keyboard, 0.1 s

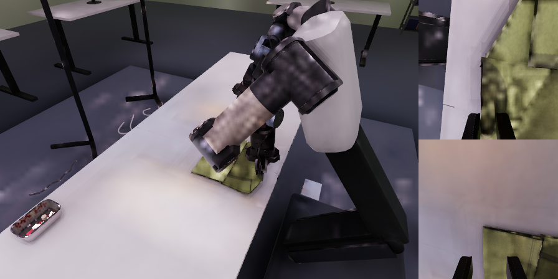R 141 599 1026, -31 94 15, 84 34 -42, 30. L 209 713 748, 12 99 0, -97 11 22, 12. Camera 755, 0 61 79, 100 0 0

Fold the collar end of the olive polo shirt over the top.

L> a6 r15 w3 k4 e1 j1 x4
